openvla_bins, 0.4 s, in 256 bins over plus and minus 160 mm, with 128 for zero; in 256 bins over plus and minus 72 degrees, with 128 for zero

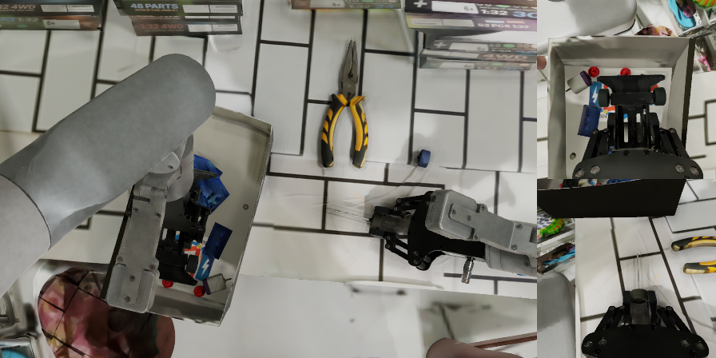R 140 53 1013, -82 -13 56, 27 -95 17, 19. L -114 61 975, -7 46 89, -97 -22 4, 38. Camera 1021, 0 -18 -98

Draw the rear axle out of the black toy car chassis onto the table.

128 128 128 128 128 128 127 128 128 128 127 128 128 191
